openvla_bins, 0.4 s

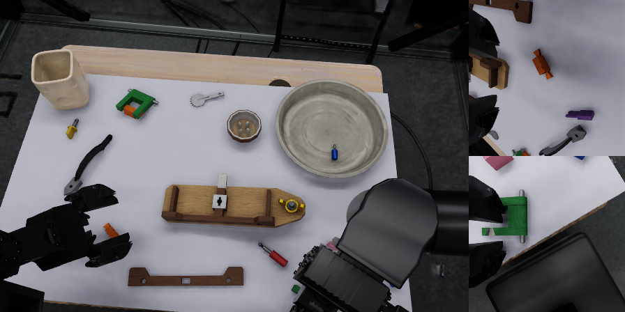R 130 250 675, 0 42 91, -56 76 -34, 27. L -202 111 665, 37 -4 93, -34 -93 10, 55. Camera 759, 0 -41 -91

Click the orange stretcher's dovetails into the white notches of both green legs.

128 128 128 128 128 128 84 116 138 133 112 127 100 173
